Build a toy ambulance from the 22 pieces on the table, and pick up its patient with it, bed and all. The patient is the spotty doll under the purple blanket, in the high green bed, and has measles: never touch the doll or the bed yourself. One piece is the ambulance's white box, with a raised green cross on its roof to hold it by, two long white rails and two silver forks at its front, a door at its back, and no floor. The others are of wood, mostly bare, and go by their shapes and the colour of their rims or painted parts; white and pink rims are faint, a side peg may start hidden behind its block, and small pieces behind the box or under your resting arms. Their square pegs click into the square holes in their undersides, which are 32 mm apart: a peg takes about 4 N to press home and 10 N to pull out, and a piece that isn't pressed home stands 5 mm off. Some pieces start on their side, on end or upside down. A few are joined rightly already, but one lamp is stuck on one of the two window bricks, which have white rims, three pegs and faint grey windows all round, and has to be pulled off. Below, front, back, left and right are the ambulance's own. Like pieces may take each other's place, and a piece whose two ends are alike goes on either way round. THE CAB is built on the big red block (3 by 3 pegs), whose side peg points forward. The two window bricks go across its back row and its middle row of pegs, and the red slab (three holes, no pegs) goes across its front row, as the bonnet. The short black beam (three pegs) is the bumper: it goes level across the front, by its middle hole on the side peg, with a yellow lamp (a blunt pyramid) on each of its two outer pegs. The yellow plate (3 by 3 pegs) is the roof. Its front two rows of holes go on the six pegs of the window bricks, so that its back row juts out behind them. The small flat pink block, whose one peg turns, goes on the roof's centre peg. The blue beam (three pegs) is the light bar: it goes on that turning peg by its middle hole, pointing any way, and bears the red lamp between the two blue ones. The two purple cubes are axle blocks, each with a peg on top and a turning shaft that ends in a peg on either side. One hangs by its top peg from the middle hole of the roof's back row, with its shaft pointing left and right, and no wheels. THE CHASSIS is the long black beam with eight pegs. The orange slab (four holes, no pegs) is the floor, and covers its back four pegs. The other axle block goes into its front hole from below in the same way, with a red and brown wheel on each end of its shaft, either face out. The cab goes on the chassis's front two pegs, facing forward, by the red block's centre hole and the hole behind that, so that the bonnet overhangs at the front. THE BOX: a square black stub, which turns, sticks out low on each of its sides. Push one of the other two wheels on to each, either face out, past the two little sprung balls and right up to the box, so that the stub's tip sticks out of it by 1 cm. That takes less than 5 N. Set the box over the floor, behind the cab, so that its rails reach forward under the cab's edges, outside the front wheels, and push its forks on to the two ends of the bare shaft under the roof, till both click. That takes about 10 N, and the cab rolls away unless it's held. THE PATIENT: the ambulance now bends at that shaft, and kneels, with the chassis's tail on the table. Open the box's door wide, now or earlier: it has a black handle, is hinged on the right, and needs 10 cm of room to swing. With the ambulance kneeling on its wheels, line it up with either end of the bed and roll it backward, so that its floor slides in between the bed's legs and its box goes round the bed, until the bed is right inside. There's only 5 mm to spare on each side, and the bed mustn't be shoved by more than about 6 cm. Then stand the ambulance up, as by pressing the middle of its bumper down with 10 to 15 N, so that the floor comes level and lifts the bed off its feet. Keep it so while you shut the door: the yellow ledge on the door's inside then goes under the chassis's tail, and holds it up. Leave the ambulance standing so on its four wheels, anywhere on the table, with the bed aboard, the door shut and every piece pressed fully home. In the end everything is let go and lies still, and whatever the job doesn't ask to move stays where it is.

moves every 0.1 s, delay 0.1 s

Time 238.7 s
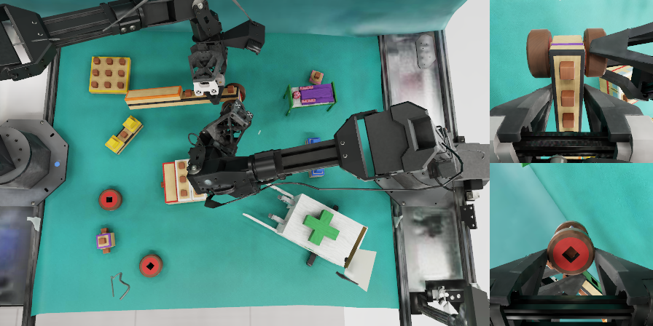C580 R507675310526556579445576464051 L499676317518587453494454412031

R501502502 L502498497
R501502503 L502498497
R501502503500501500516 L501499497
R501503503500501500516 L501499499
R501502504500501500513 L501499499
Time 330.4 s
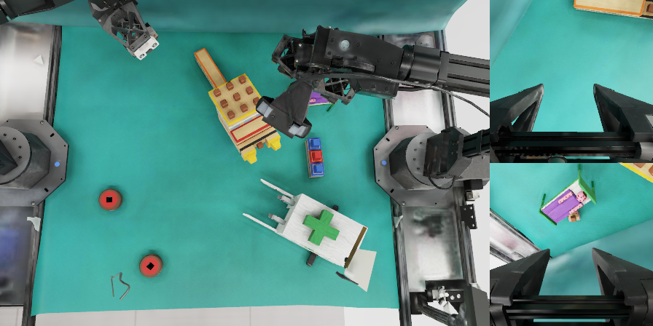C580 R547648317518595524413504549048 L459657342518597515563500422055

R528512518485484501500 L498505504
R529512518486485503500 L499503504
R527514515487484504500 L498503504
R525515514488484504500 L498503504
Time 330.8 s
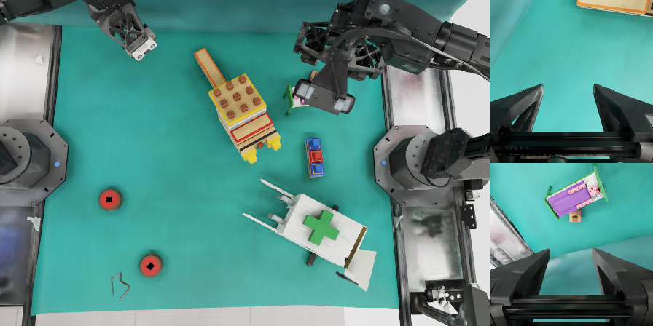C580 R557648324508599513405504529048 L459658342518597515563500422055

R517526517486485502500 L499503503
R510535521485485500500 L499503503
R505533515488490498500 L499503503
R501536516488492498500 L498503503
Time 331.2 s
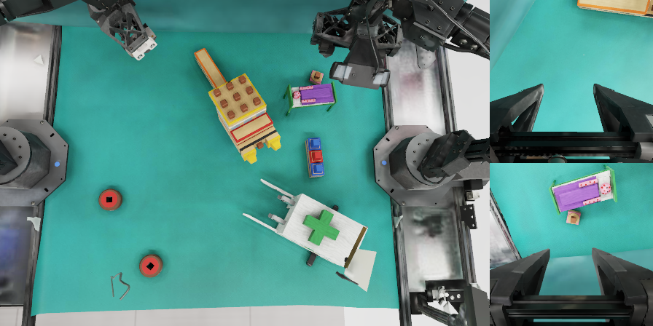C580 R562653332502600504401502512048 L459658342518597515563501422055

R496538518487491499500 L499502501
R497542524486491499500
R499543524487492500500
R500544521488493501500
